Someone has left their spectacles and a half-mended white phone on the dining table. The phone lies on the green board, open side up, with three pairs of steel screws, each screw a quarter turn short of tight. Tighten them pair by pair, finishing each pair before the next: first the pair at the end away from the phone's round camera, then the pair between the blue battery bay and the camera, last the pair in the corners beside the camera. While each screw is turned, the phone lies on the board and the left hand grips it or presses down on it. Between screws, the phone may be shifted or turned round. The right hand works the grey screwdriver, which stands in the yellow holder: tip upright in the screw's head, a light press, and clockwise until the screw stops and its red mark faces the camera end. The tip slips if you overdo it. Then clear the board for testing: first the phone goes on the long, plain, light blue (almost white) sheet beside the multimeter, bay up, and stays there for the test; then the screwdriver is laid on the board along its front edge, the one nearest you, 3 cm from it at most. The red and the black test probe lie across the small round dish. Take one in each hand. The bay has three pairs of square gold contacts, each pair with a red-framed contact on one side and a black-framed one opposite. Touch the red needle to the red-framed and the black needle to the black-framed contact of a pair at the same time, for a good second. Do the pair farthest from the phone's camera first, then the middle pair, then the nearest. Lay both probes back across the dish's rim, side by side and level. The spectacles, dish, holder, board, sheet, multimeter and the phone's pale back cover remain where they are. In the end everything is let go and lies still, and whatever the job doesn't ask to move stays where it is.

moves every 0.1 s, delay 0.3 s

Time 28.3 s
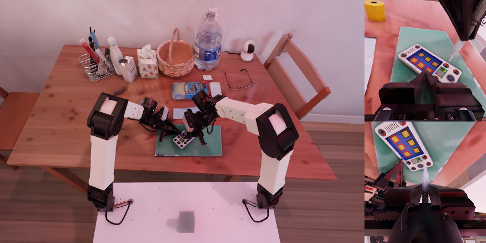C559 R508707354447584487528503404011 L504722367589542479515517597000

R501503505497487501490 L497508502501499504500
R502506503498488501490 L497508502501499504500
R503507499499491500490 L497508502501499504500
R502507499500495500490 L497508502501499504500
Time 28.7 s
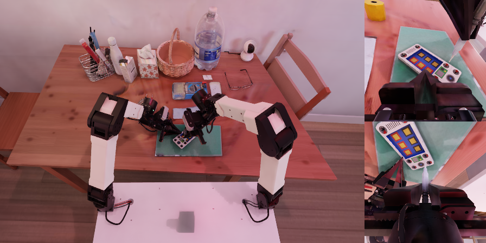C559 R507707355447583483532502405011 L504722367589542479515518597000

R502509500 L497508502501499504500
R502509500 L497508502501499504500
R502509501 L497508502501499504500
R502510502 L497508502501499504500
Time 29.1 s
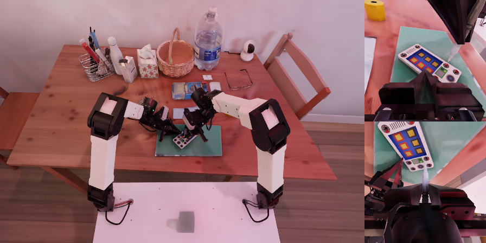C559 R508709355448582477541501409011 L504722367589542479515518597000

R502509502 L497508502501499504500
R502506502 L497508502501499504500
R502504502 L497508502501499504500
R502504502 L497508502501499504500
